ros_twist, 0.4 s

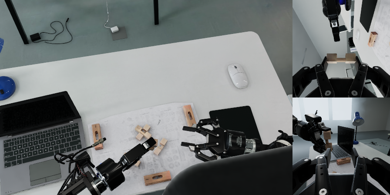R 309 -81 215, 32 95 1, 95 -32 0, 45. L 302 25 216, 49 -87 -10, 9 17 -98, 65. Camera 85 72 964, 44 -7 -90, -16 -99 0

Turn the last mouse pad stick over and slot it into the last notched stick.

right_twist: {linear: {x: 0.052, y: -0.154, z: -0.001}, angular: {x: 0.01, y: 0.00, z: -0.32}}
right_gripper: {position: 0.045}
left_twist: {linear: {x: 0.071, y: -0.067, z: -0.121}, angular: {x: 1.52, y: -0.81, z: -0.44}}
left_gripper: {position: 0.050}
